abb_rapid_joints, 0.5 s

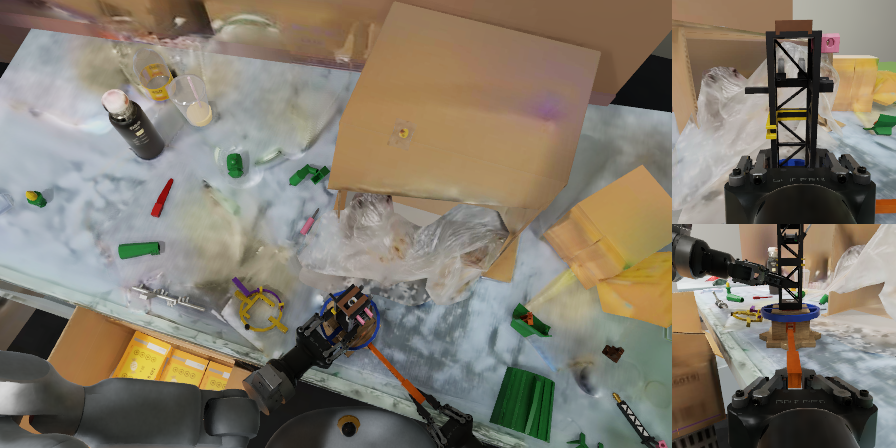R joints -126 64 28 106 7 31 -25, 187 -126 39, 73 63 -25, 65 -76 -2, 16. L joints 7 -34 101 -119 -43 -27 -39, 340 -2 121, 63 -73 -26, -76 -65 0, 46. Camera 151 36 1158, 34 -1 -94, -4 -100 0
T_ROB_R: MoveAbsJ [-126.0,64.2,28.3,106.3,7.1,31.2,-24.7], vmax, fine, tool0;
T_ROB_R: g_MoveTo 16.0;
T_ROB_L: MoveAbsJ [7.5,-34.3,101.0,-119.0,-43.3,-27.2,-39.1], vmax, fine, tool0;
T_ROB_L: g_MoveTo 46.0;

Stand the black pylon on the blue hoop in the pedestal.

T_ROB_R: g_MoveTo 0.0;
T_ROB_L: MoveAbsJ [7.7,-34.4,100.9,-118.6,-43.1,-27.4,-39.0], vmax, fine, tool0;
T_ROB_L: g_MoveTo 5.0;
